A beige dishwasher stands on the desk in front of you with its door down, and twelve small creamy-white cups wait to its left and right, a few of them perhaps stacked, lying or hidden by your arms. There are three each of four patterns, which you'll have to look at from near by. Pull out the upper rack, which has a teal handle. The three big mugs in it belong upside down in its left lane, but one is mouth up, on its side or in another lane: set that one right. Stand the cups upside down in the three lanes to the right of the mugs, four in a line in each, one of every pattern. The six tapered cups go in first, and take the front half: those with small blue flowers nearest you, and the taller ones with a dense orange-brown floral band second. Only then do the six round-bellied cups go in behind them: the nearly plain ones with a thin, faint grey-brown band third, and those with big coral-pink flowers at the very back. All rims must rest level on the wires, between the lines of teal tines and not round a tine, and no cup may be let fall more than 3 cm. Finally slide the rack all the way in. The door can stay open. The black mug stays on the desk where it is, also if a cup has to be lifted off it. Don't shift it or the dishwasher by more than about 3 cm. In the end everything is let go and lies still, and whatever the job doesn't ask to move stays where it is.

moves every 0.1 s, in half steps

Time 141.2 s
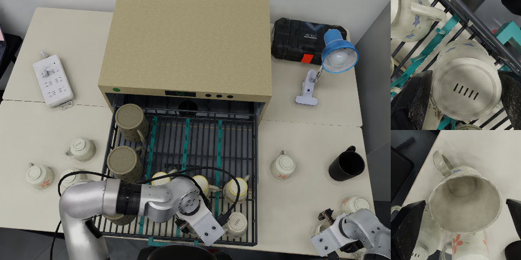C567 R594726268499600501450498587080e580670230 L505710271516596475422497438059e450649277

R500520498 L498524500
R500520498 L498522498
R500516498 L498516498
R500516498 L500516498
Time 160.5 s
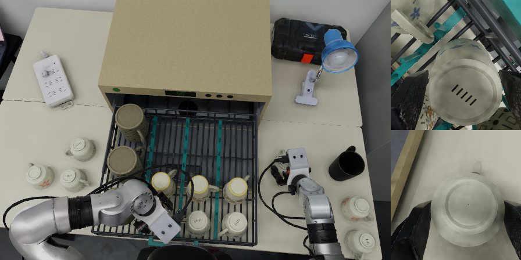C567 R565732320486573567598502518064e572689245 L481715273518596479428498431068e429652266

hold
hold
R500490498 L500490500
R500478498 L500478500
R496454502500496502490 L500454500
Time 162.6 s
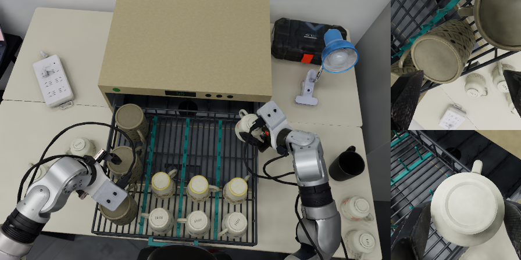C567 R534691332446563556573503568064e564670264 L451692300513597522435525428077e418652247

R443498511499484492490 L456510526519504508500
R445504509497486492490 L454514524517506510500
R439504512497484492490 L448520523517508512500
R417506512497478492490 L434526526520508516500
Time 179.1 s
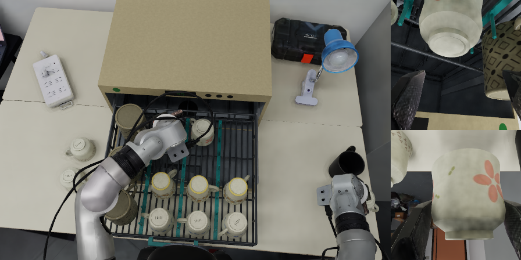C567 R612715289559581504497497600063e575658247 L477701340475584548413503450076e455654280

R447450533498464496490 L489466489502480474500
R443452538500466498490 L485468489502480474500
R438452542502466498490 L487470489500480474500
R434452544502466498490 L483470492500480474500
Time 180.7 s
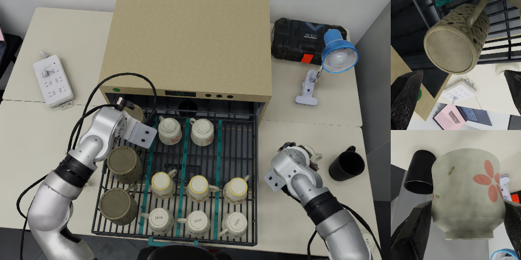C567 R572697313545581538434501575063e569651255 L457691333495593536459531414078e436650271

R416476550504468502490 L471504487492480479500
R416474550506468499490 L472504485492480477500
R417476552506470501490 L470506485492478477500
R414478550504468502490 L466508485494476476500
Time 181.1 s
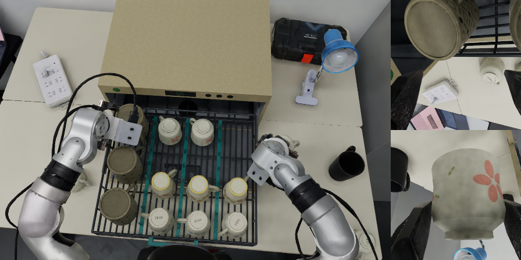C567 R559696321539581544422503562063e564651261 L450692330501595531476531408078e432651268

R416480550504470504490 L470512485492478479500e482498482
R414482548504468504490 L468514483492478479500e482498482
R414484548505470506490 L468518483492478479500
R414484546503468506490 L458524480490474477500
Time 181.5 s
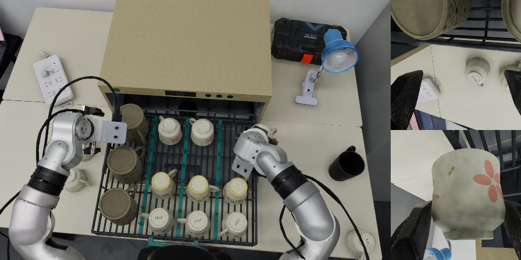C567 R546696328530582549412503547063e556651268 L443695327507596528493528404078e428652265

R416484546503468506490 L452530476490470475500
R437486534503476506490 L466522483492478481500
R454486526505482506490 L466526481492476479500
R464486520504488504490 L462532478492474477500
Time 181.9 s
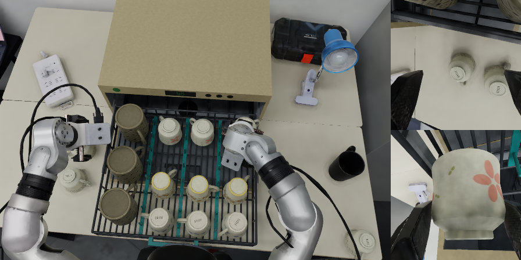C567 R537697333521583551407502536063e550652271 L435699323513596524512522403078e425654262

R469486517504490504490 L468526481494478480500
R479484512504494502490 L470526483494478480500
R489482509506496501490 L464534479494476478500
R489482507506498501490 L466532481494478482500
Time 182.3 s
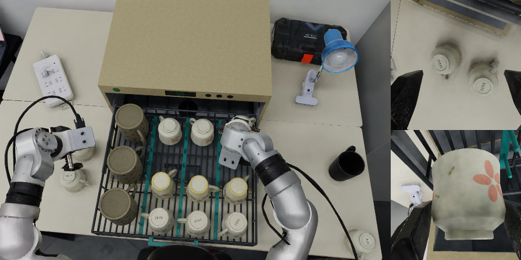C567 R535697334519584551406501533063e548652272 L427705319519596522530515406078e422656258

R489482507506498501490 L468532479496478482500
R489482507506498501490 L468540477494474480500
R490486505 L468540477494476480500
R494490503 L470540477496476480500
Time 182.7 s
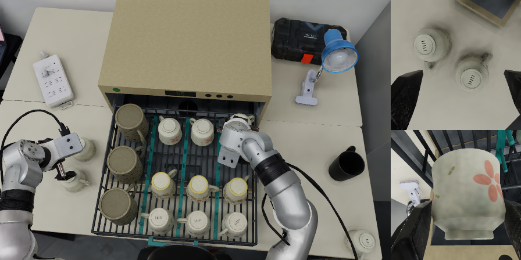C567 R534695335518583553405500533063e548652272 L421712315525595521544508411078e420658256

R496496500 L467540475498476480500
L465542473496476480500
L474534480498480484500
L481528486501484486500
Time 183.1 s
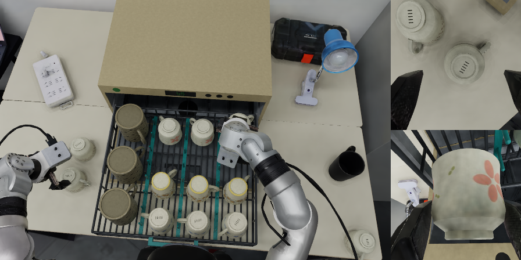C567 R534695335518582554405500532063e548652272 L415719310530593522556501417078e418661254

L487524487501486488500
L487520489501488490500
L489514491501490492500
L491510495501492494500
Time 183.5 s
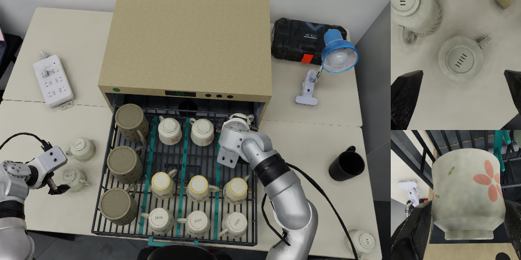C567 R534695335518582554405500532063e548652272 L414723308533592523561498421078e418662253

L491508495501492494500
L491510495501492494500
L491512493501492494500
L491512493501492494500
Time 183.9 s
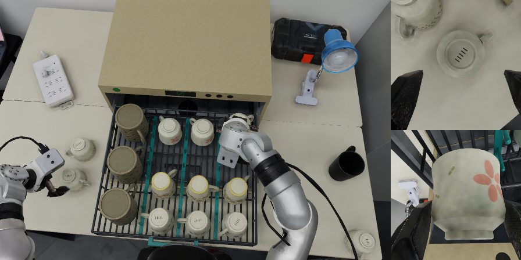C567 R534695335518582554405500532063e548652272 L412724307534591524564496423078e417663253

L493508495502494496500
L496504498
hold
hold
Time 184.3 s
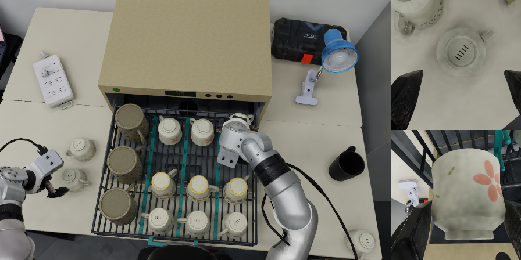C567 R534695335518582554405500532063e548652272 L412725307535591525565496424078e417663253

hold
R500518500 L502514504502498496500
R502534498 L505528510503500494500
R504550498 L509536515503500494500
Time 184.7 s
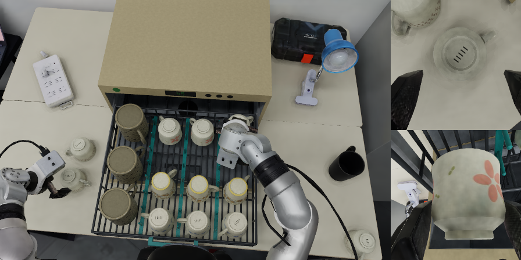C567 R534698335518582554405499532063e549653272 L413729307537590525565494424078e418665254

R504552498 L512532519506500495500
R502546500 L510526517
R500532498 L505518512
R498528498 L505514510
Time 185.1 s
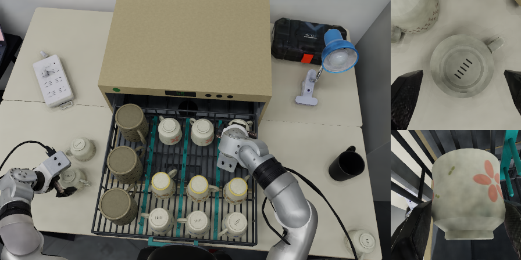C567 R534704335518582554405499533063e549656273 L415733309538589526564495424078e418668257

R500526498 L505512508
R502526498 L505514508
R500526498 L505514506
R498520498 L503508506
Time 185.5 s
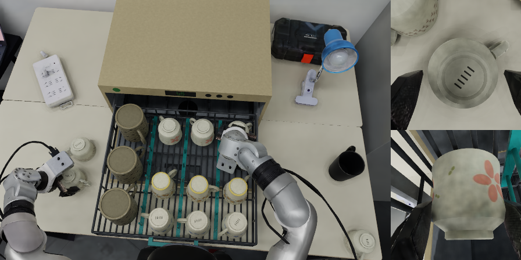C567 R535707335518582554406499533063e550657273 L415736310538589526564495424078e419670258

R498520498 L503506506
R500520498 L503508506
R500520498 L503508506
R500518496 L502506504
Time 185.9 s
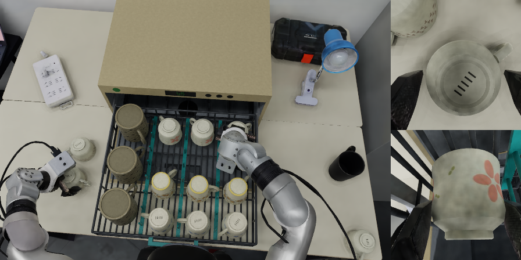C567 R534708335518581555406499533063e549658273 L416737311538589526564495424078e419671258

R499516494496498498514 L500502504502498500469
R499516494496498498509 L500500502502498498469
R499516492496498498506 L502500502500500498481
R499514494 L502500502500500498484
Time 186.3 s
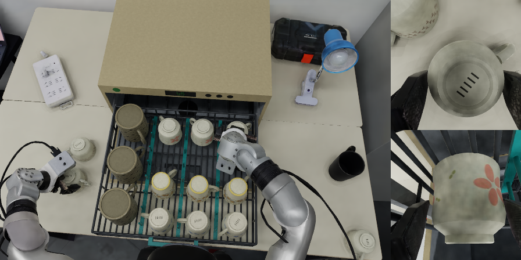C567 R534709335518582555405499532072e549659273 L416737311538589527565495424064e419671258

R500510496 L500500500500500500484
R502504498 L500500500500500500484
hold
hold
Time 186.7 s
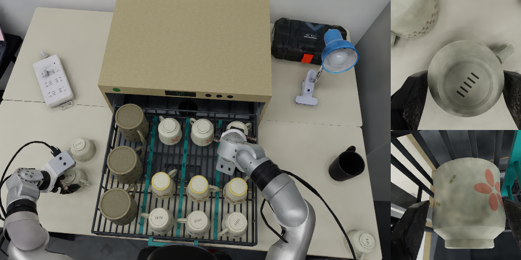C567 R534710335518582554405500532072e549659273 L416737311538589527565495424064e419671258

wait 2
R500490498 L500488500
R500478498 L500476500
R498454498 L500452502502500500490
R496432498 L496438502504500502490
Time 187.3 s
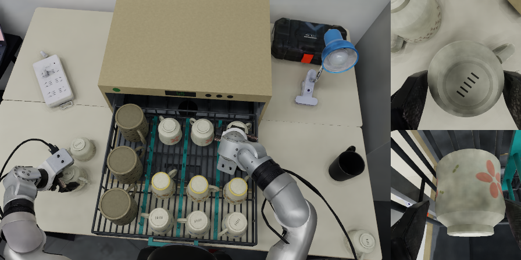C567 R534706334519582554405501531072e550657273 L416732312538588528565496424064e419668257

R515426485495510507500 L495416507508500501490
R533428471489518511500 L499402510512502499490
R552456459487520515506 L507402513512502497490
R554482453489518515506 L515412513510502497490
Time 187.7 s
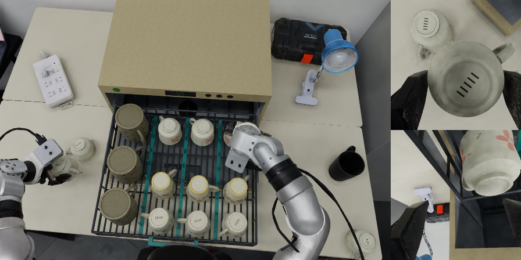C567 R542695330520585549409498541075e554652269 L416715314539585534565500424065e418661253

R557500448491516515500 L519420512510502497490
R531504463493508511500 L513446509506500497490
R531508463493508509500 L521448510506500497490
R536514458495508509500 L533442513506500495490
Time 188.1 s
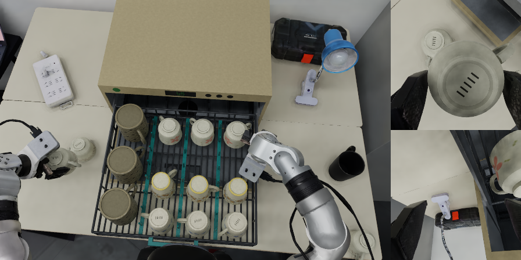C567 R551696322520588544412496548077e562651263 L419705316541583538566502425065e418658252

R555518449495512511500 L544426518509502493490
R535514465495508509500 L531450511506500495490
R531516465495506509500 L537456513506500495490
R536520460495508509500 L551456513506500495490
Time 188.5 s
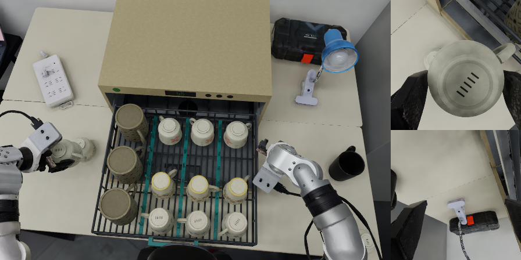C567 R560699315519590540416494554077e568652256 L425695318544580541566501425065e418656251

R553524449495512509500 L566444520507500493490
R531518465497506506500 L549460513
R533518467497506506500 L555468513502500496490
R541522462495506507500 L566470514501498494490
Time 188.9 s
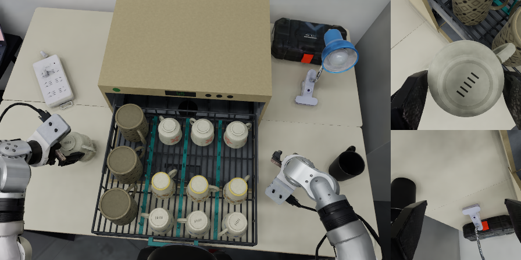C567 R568702307518591537420492560077e573652249 L434689321545578543568501427065e419654252

R558526450495510507500 L582464516503500492490
R535520465496506504500 L563472510503502494490
R535518465496506504500 L563478510502500496490
R540522460496508504500 L573480511502500496490e513504527
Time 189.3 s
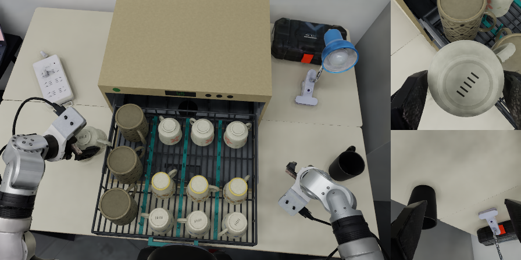C567 R577705300518593533424491564077e575653242 L444686323547577543569498428065e421653255

R557526448494512505500 L591478511501502494490e517504535
R539520464496506504500 L567476508503502494490
R537520462494506505500 L565476506504502496490
R546522457494510503500 L571486507502502496490
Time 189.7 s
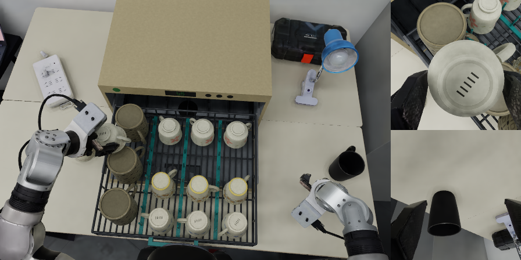C567 R585709293517594530428491569077e577654236 L456685324549576542569495428065e424653260

R559526446494514503500 L591488505
R543518462496510502500 L567486504
R542518460496510502500 L564490502500502498490
R546520455494510503500 L571496503500502500490
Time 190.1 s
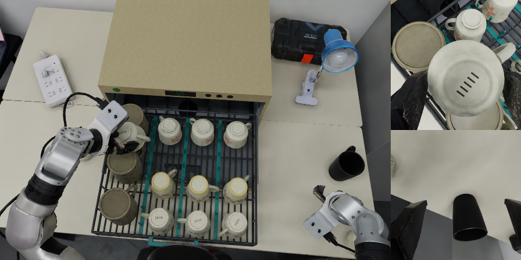C567 R593712285518595527433492574077e577654232 L468685325550577540569493428065e428654265

R559526442492514503500 L590498499498504500490
R542518458494510503500 L562492500
R542518456494512503500 L560498498498502500490
R547518449494514501500 L566502500498502502490
